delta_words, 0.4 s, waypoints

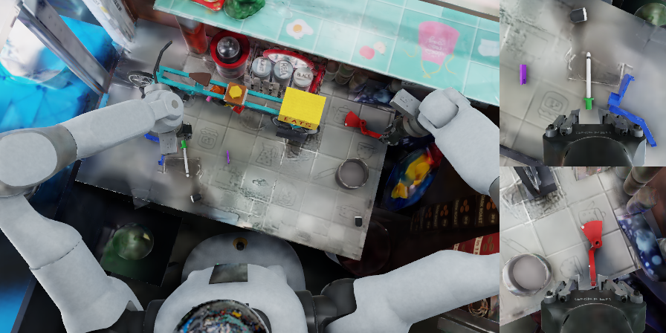R 391 1088 287, -9 99 9, 62 -1 78, 31. L -204 1128 282, 0 100 1, -99 0 -14, 32. Camera 1182, 0 98 18, 100 0 0

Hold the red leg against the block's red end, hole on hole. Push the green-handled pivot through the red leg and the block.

R right 10 down 1 away 6 tipnear 1 tipleft 2 open 1 L right 0 tipaway 0 open 1
